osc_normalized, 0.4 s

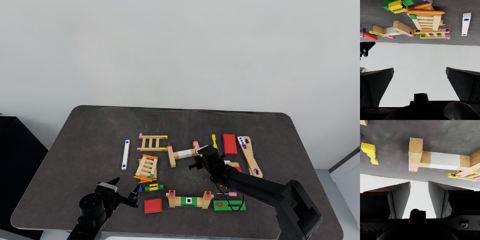R 419 -55 89, 75 27 -60, -37 93 -5, 27. L 235 244 165, 87 -31 -38, 30 95 -10, 88. Camera -55 41 886, 66 1 -75, 4 -100 2

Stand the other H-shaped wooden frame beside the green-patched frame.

[0.002, -0.015, -0.115, -0.011, 0.094, -0.072, 0.00, 0.001, 0.000, -0.002, 0.000, 0.000, 0.000, -1.00]
